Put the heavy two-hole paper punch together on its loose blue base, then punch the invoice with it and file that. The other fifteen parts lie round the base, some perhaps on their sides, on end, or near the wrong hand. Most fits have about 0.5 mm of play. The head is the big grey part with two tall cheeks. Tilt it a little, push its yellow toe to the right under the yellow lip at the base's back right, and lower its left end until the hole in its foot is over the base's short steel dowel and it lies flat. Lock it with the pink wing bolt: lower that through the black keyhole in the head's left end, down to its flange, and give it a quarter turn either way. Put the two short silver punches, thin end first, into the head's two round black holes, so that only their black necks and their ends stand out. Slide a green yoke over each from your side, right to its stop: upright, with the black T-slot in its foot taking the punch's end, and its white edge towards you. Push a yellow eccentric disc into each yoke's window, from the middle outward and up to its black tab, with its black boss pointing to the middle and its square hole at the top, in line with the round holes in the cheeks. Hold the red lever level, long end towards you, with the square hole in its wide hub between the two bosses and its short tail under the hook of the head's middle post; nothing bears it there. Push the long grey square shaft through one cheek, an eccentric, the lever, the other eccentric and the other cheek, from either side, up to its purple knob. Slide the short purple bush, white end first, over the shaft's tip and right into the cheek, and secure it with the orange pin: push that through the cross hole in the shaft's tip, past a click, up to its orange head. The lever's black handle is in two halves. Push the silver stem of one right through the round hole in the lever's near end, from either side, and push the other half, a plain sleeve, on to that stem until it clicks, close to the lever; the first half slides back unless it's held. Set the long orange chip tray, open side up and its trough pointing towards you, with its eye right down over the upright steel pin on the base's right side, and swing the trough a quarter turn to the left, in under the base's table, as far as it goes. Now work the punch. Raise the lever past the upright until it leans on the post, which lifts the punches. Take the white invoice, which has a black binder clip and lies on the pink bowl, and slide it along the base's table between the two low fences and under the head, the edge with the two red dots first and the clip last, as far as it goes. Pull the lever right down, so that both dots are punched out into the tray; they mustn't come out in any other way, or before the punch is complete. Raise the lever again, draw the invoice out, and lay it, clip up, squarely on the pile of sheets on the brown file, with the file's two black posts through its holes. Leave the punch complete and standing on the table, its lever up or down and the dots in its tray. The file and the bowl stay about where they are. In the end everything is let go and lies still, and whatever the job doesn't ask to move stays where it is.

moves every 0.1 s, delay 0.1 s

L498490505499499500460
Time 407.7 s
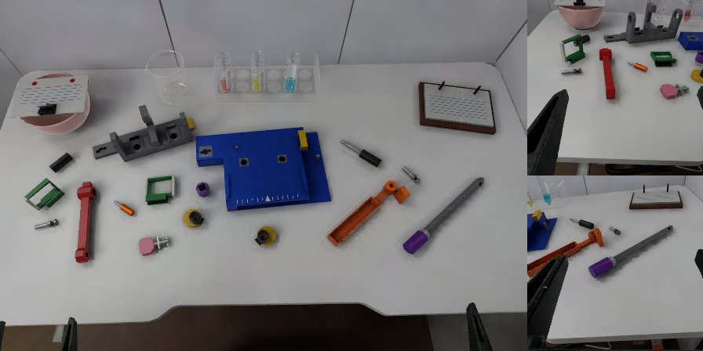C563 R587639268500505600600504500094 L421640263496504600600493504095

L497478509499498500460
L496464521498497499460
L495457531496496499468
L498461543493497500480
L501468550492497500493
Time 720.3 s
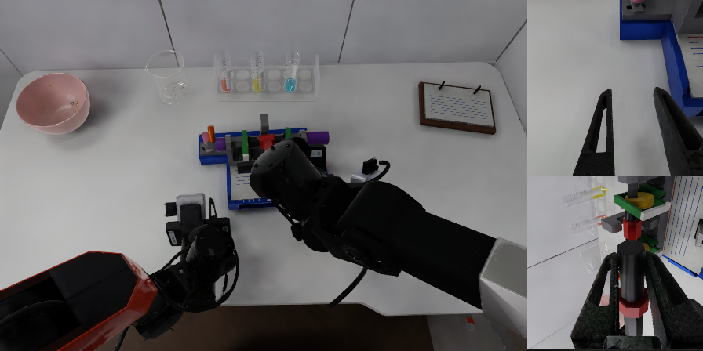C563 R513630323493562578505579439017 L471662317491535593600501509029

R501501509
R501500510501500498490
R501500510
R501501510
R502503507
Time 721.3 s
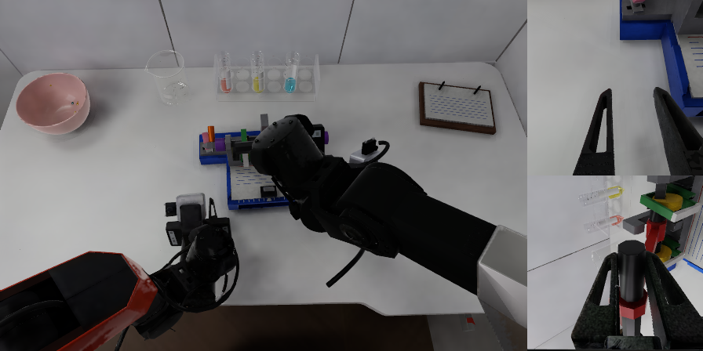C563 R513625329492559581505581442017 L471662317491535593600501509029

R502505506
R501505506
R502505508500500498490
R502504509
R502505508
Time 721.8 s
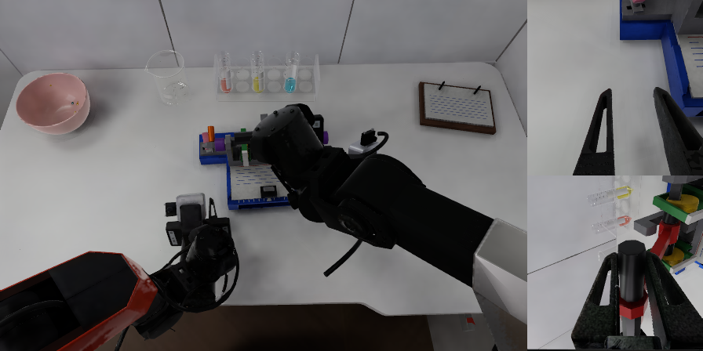C563 R512623332492557582504582443017 L471662317491535593600501509029

R502505509500500498490
R502506507
R502507506
R502507506
R502507507499501497490
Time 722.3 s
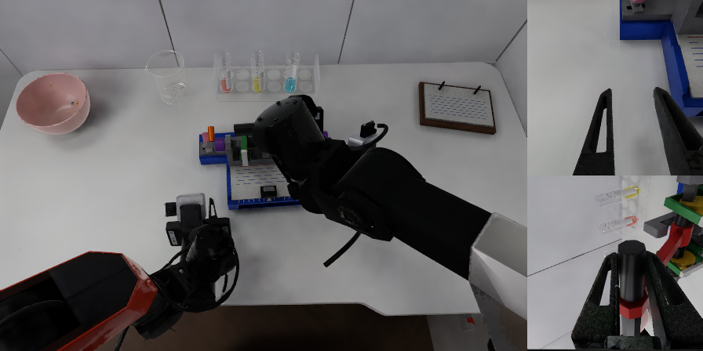C563 R512622335492555583504583445017 L471662317491535593600501509029

R502507505
R502508502498500497490
R502509501498500498490
R502509501
R502509500
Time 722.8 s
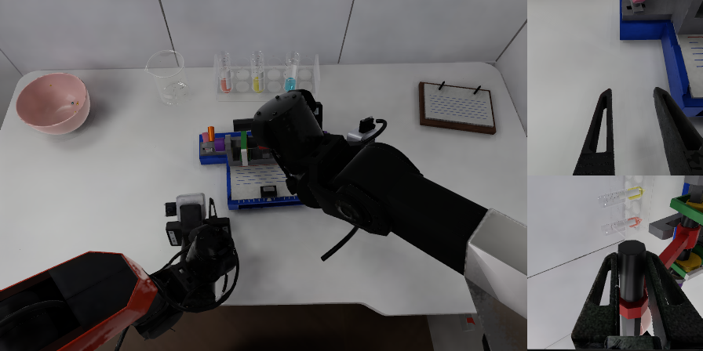C563 R512621336492554584504584446017 L471662317491535593600501509029

R502509500498500497490
R502509500498500498490
R502509500498500498490
R501508504 L511496502501500500500
R499507509499499498490 L521491505502500500500
R498506516500499498490 L533487508504501499500
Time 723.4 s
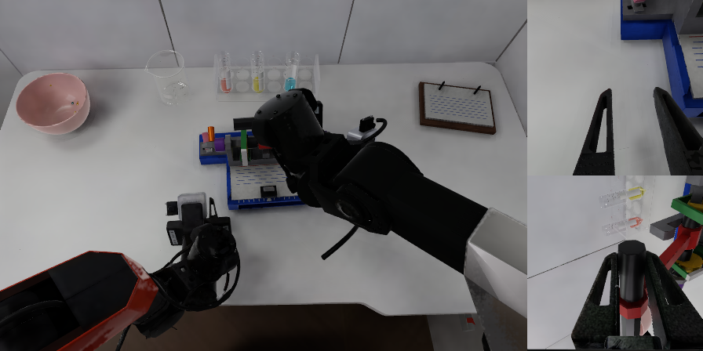C563 R512621337492554584504584446017 L473660319490534594599502510029

R499506519501500498490 L538488507504502499500
R499507519 L540490507503502500500
R499509519500500498490 L541494507503502501500
R499510519501500498490 L542496507503502501500
R499510518 L541499506503502501500
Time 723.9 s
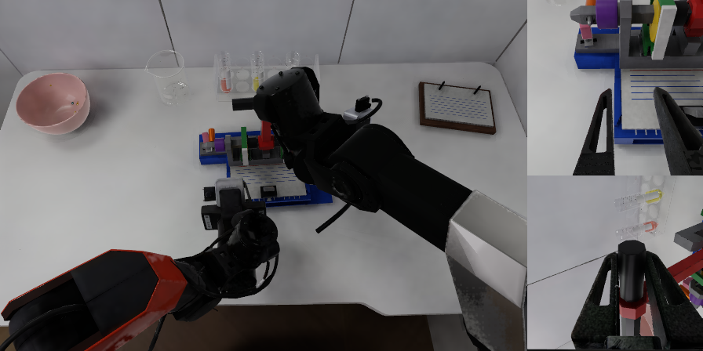C563 R511619346492549587503587451017 L490654324491528596600500509029

R499511514499499497490 L539503506503502501500
R499512510499499497490 L536506505502502501500
R499512507 L530509504501502502500
R499512506 L525508503501502502500
R499512505 L520506502
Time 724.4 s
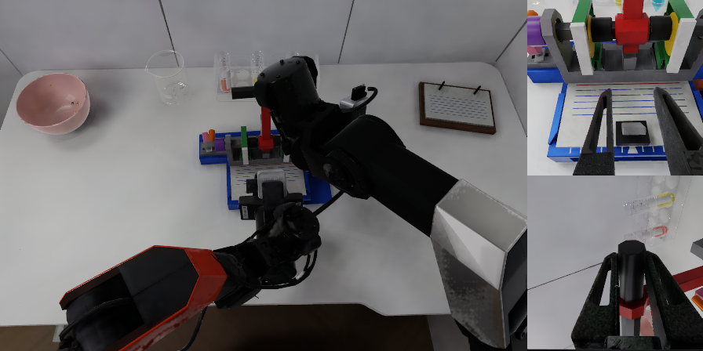C563 R511619351493548588504588453017 L504654328493523597600500507029

R499512503 L516506501501501501500
R499511500 L514504500
R499511499 L512504500
R499511499 L511503500501500500500
R499511499 L510503500
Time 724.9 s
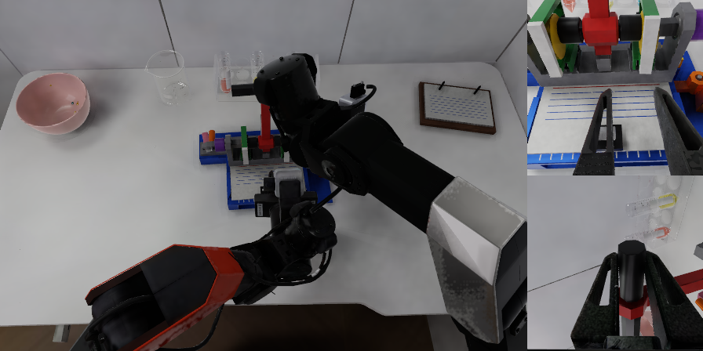C563 R511620352493547588503588453017 L509655330493522597600501507029

R499511499 L510504500
R499511499 L510503500501501501500
R500511499 L507502499
R499511499 L504502498
R499511499 L503501498
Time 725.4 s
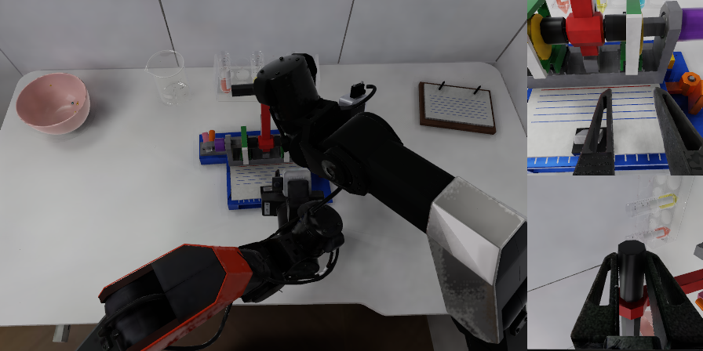C563 R511620352493547588503588453017 L511656330494521598600502506029

R499511499 L502500498
R499511499 L502500498
R500511499 L502500498
R499511499 L502500498
R499511499
R499511499
R499511499
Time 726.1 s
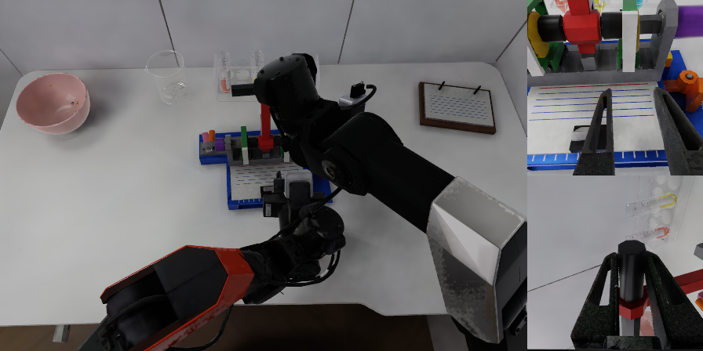C563 R511620352493547588504588453017 L512656330494521598600502506029

R499511499
R499511499 L500500503500500499493
R500511499 L500500506500500499493
R499511499 L499500506
R499511499 L499500507
R499511499 L498500509
R499511499 L498500510500499499500
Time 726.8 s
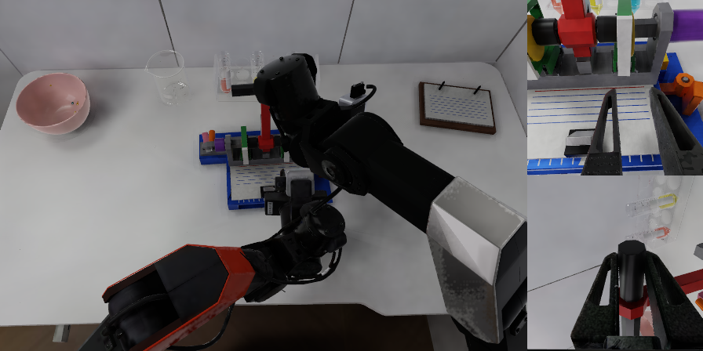C563 R511620352493547588504588453017 L513655331495521598600500505023

R499511499 L497501510
R499511499 L497501510
R499511499 L497502511
R500511499 L497501511
R499511499 L497502509
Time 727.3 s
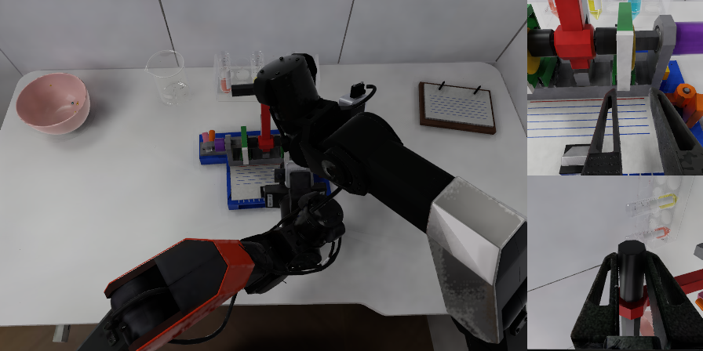C563 R511620352493547588504588453017 L513655335495520598600499506023

R499511499 L497502508
R499511499 L498501506500500500486
R499511499 L498501505500500499486
R499511499 L499502505500500499492
R498511499 L499502504
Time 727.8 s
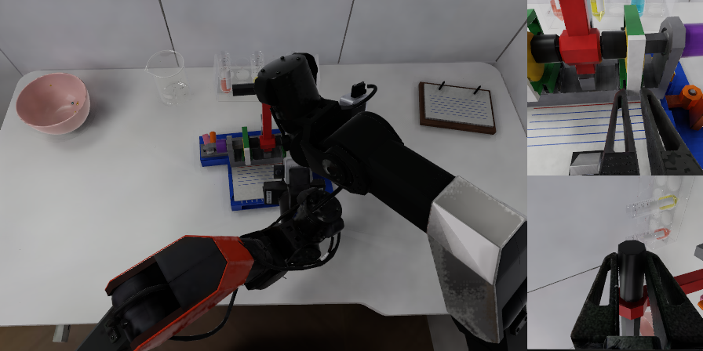C563 R511620352493547588503588453017 L512655336494520598600500506008

R498511499 L499502504
R499510499 L498502504
R499510498 L498502504
R498510498 L498502504
R499510498 L498502504
R499510499 L498502505
R499510499 L498502506
R499510498 L498502506
R499510498 L500500500
R499510499
R499510499
R499510498
R498510498 L499499500500500500519
R499510498 L500498498500500500519
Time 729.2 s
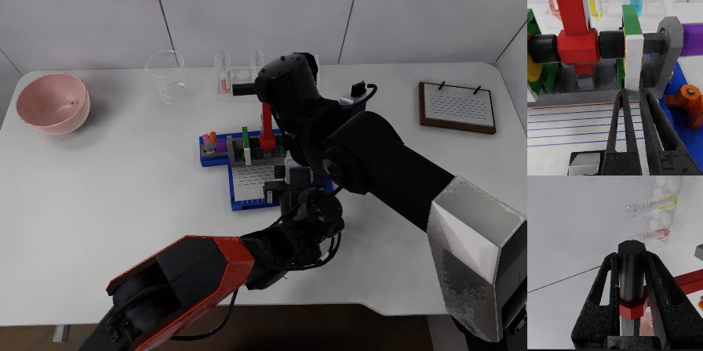C563 R511620352493547588504588453017 L513655336494520598600500506014

R499510499 L500498497500500500511
R499510499 L500499497
R499510499 L500498498
R499510498 L500499498
R499510498 L500500500
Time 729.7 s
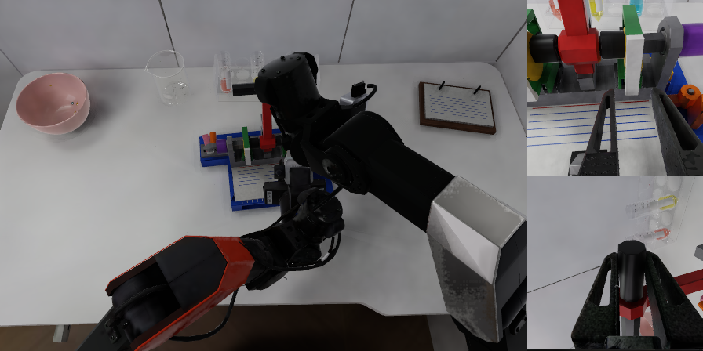C563 R511620352493548588504588453017 L512655336494520598600500506025

R499510499 L500500502500499500500
R499510499 L500500504500498500500
R499510498 L500500505500497499500
R499510498 L500501506
R499510499 L500502506500498500500
R499510499 L498502506
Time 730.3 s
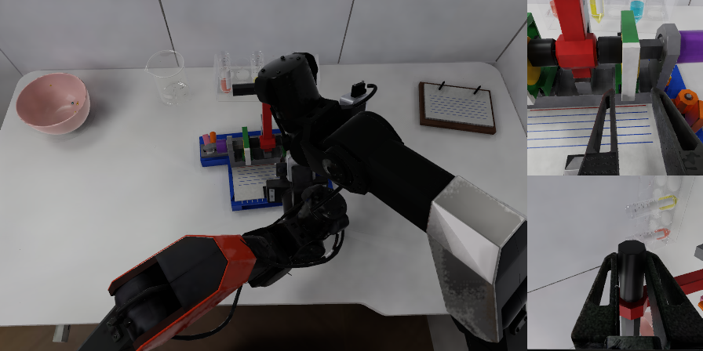C563 R511620352493548588504588453017 L513654337492520598600499509025

R499510498 L498502505500498501500
R499510498 L498502503
R499510498 L498501502
R499510499 L498502501
R499510499 L498501501
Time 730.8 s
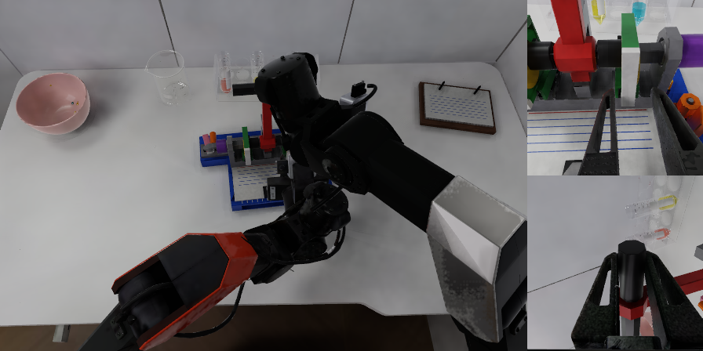C563 R511620352493547588504588453017 L513655338490520597599499510025

R499510498 L498501501
R499510498 L498501501
R499510498
R499510499
R499510499
R499510498
R499510498 L500500501500500500483
R499510498 L499500501500500500483
R499510499 L499500501500500500491
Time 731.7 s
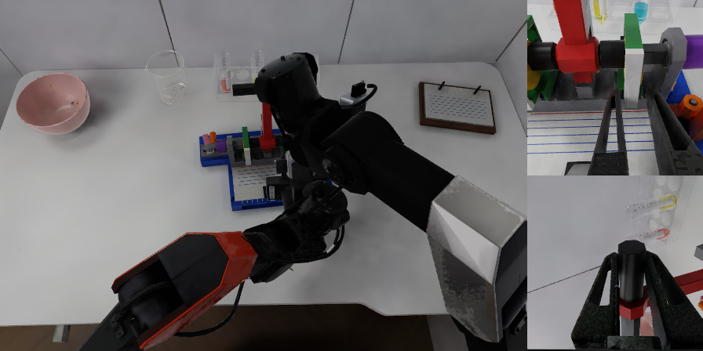C563 R511620352493547588504588453017 L512655338489520597599500511010

R499510499
R499510499
R499510498
R499510498
R499510498
R499510499
R499510499
R499510498 L500500500500500500491
R499510498 L500500500500499500491
R499510498 L500500500500498500491
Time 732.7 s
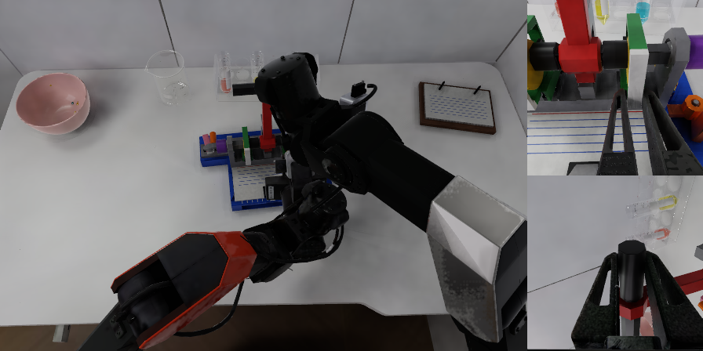C563 R511620352493547588504588453017 L512655338489520597599500511010

R499510499
R499510499 L500500499501497500491
R499510498 L500500499501497500491
R499510498
R499510498
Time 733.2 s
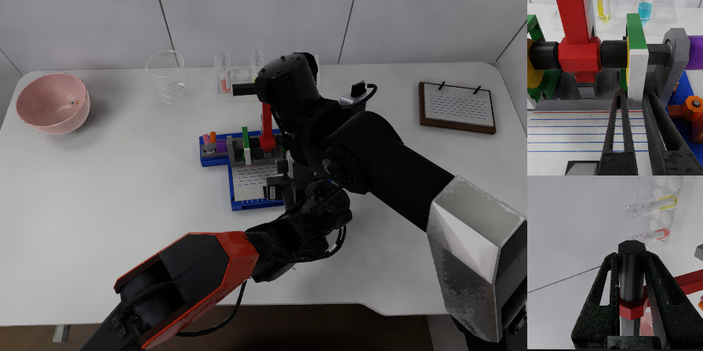C563 R511620352493547588504588453017 L512655338487520597599500513010

R499510499
R499510499
R499510498
R499510498
R499510499
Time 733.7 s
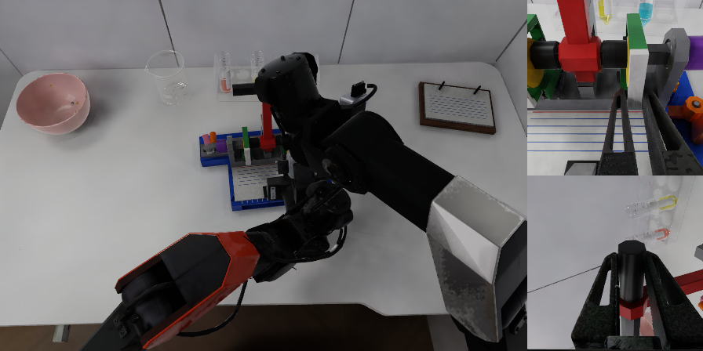C563 R511620352493548588504588453017 L512655338486520597599500514010

R499510499
R499510498
R499510498
R499510499 L499500501500500500515
R499510499 L499500501500500500515
R499510498 L500500501500500500512
R499510498
R499510498
R499510499
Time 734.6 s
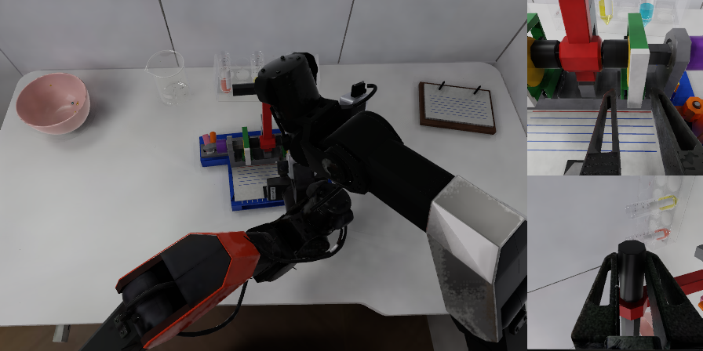C563 R511620352493548588504588453017 L512655338486519597599500514024

R499510499
R499510498
R499510498
R499510499
R499511499 L500499496
R499511499 L500497492
R499511498 L502495484
R499511498 L504493478
R499511498497499499490 L497490474499504500500
R499511498497499498490 L489487475497507500500
R499511498497499498490 L476482480496509499500
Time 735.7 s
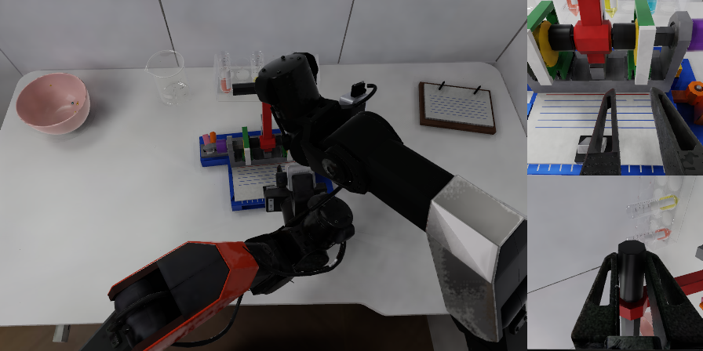C563 R511620353493547588503588453017 L510655331488522597599503512024

R499511498497499498490 L469477484497509498500
R499511498497499498490 L466477487498508499500
R499510493497499498490 L464480489498508499500
R499509489496498498490 L462484488497509498500
R499509486495498498490 L462486489497508499500
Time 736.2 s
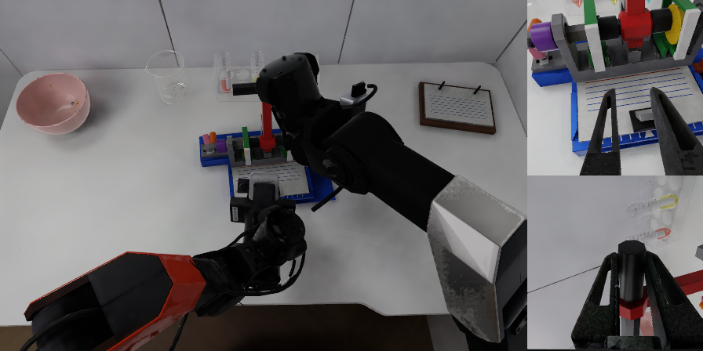C563 R511620352492548588503588453017 L497652323505530595600503494024

R500509481495498498490 L461488489498507499500
R500509476494497498490 L461491488498508498500
R500509476494497497490 L463495489498507499500
R501511473493497497490 L467495492499506499500
R501512472493498498490 L473496493500505498500
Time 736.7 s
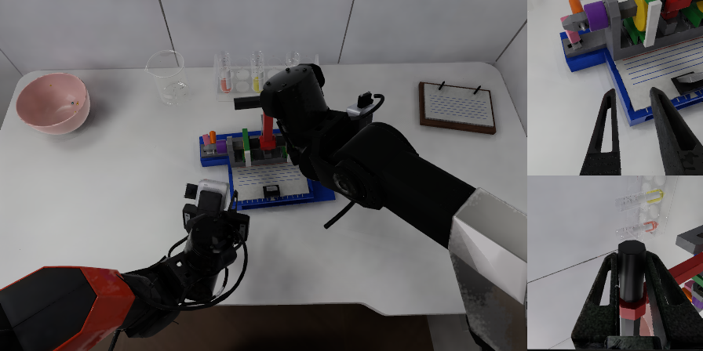C563 R512620344490551585505586449017 L482651317520536591598502478024

R501512477494498498490 L481497496
R500513481495499498490 L490497498
R500513483496499498490 L497498499
R500513483496499498490 L499498500
R500513486496499498490
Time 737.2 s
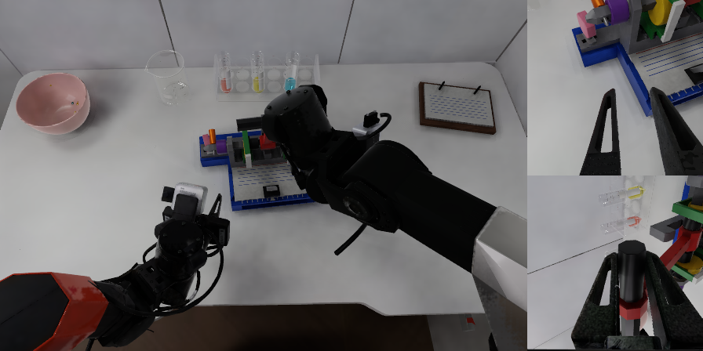C563 R513622335490555583507583445017 L477650316521535591597500477024

R500512489496500498490
R500511490496500499490
R500511490496500499490
R500511490497499499490
R499510491497499499490
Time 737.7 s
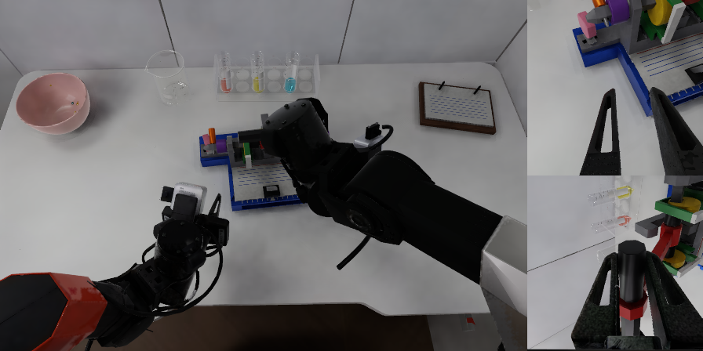C563 R514624332490558581508582443017 L477650316521535591597500477024

R499508495
R499507498
R499506498
R499506498
R499506498
R498506499
R498506499
R498506499
R499508497
R500511495497500499490
